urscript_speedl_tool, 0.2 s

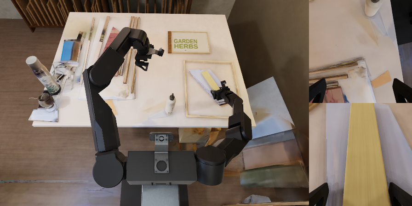R 481 1169 773, -32 56 76, 92 1 38, 72. L -21 785 686, 21 98 0, -25 5 -97, 81. Camera 1208, 2 87 49, 100 -2 0

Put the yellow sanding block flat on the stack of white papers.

speedl(in_tool([0.091, -0.005, -0.155, 0.00, 0.01, 0.02]), a=5) # right
rq_move(68) # right
speedl(in_tool([0.000, 0.000, 0.000, 0.00, 0.00, 0.00]), a=5) # left
rq_move(45) # left
